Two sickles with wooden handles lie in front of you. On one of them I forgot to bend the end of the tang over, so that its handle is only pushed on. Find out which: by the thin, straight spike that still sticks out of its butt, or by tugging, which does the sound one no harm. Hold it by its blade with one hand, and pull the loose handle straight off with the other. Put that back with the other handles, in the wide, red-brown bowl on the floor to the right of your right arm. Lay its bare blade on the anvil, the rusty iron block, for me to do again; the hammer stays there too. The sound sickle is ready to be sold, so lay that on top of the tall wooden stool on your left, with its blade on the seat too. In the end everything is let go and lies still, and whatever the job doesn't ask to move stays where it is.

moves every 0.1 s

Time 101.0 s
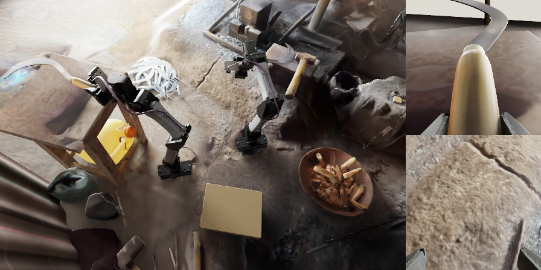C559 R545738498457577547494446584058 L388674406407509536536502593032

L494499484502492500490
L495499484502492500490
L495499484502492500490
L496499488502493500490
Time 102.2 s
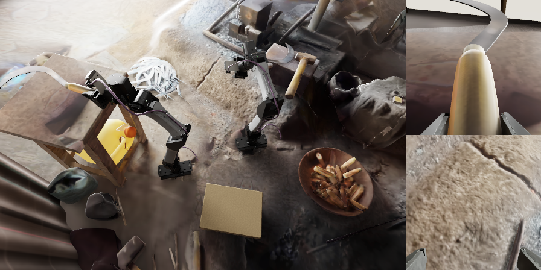C559 R545738498457577547494446584058 L386674401404510527528500596032

hold
hold
hold
L501498501
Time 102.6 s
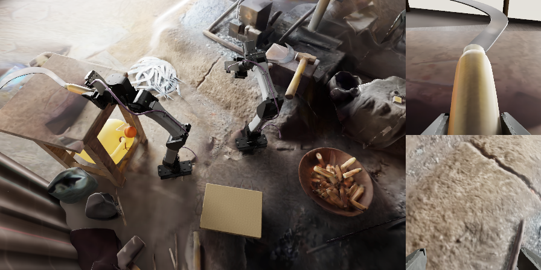C559 R545738498457577547494446584058 L386675401404510526527500596032

L502497500
L502497500
L502497500
L501498501
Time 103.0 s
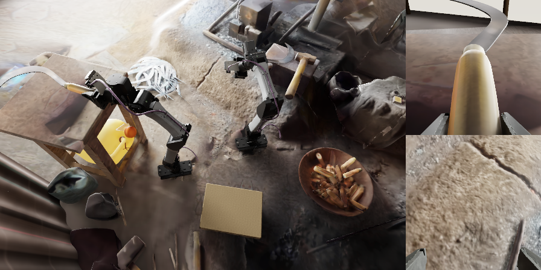C559 R545738498457577547494446584058 L386674400404508526527500596032

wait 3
L500502500500501498490
L500504500499501497490
L500507500499500495490
L499513501498501493490
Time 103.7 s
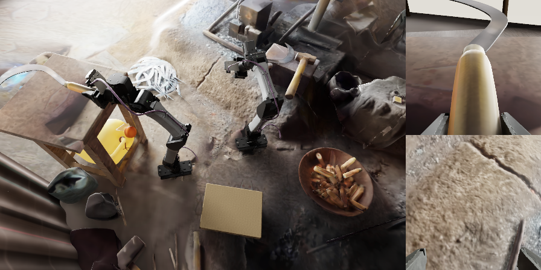C559 R545738498457577547494446584058 L387673400404508527527500596032

L498516501498500492490
L497519501497500491490
L497519501497500490490
L498517500497500491490
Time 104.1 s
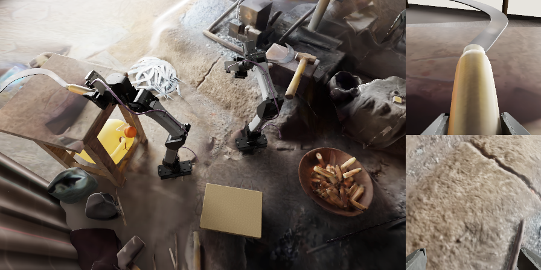C559 R545738498457577547494446584058 L387675400404513527527500596032

L499517500497500491490
L499519499497500491490
L499518499497500492490
L499518500498500492490
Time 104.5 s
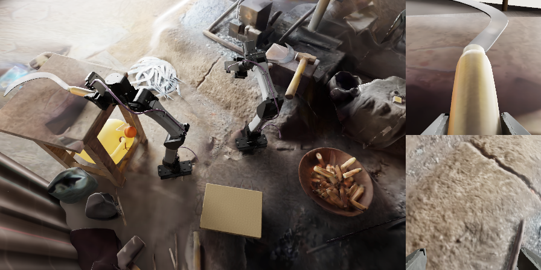C559 R545738498457577547494446584058 L387678400405517527527500596032

L498518501498500492490
L498518501498500493490
L497519500498500493490
L497520500498500493490
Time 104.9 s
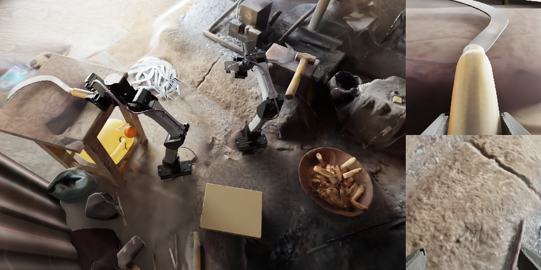C559 R545738498457577547494446584058 L386681401406521526527500596032

L499518499498500494490
L502515499498500495490
L502518500498500494490
L502519500498500494490
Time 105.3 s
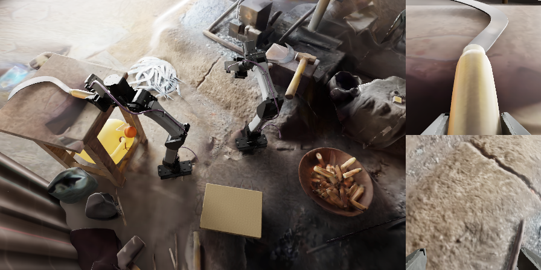C559 R545738498457577547494446584058 L386681401406520526527500596032

L502520499498500493490
L500500500500500500490
hold
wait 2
L500501500500500500532
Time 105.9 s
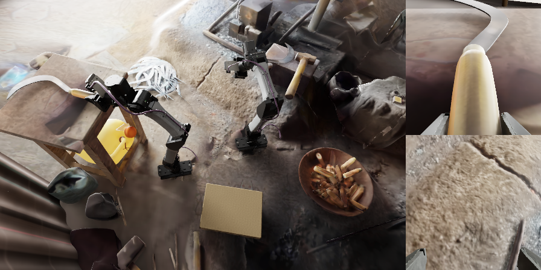C559 R545738498457577547494446584058 L386681401405519527527500596034

L500501500500500500532
L500502500500500499527
L500507500499500497500
L500509500499500496500
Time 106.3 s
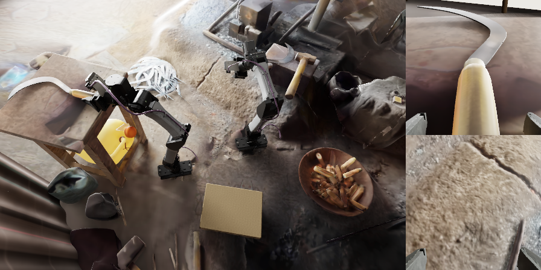C559 R545738498457577547494446584058 L386678401405516527527500596063

L499510500499500496500
L504507499499500497500
L508503498500500499500
L520495494501500502500
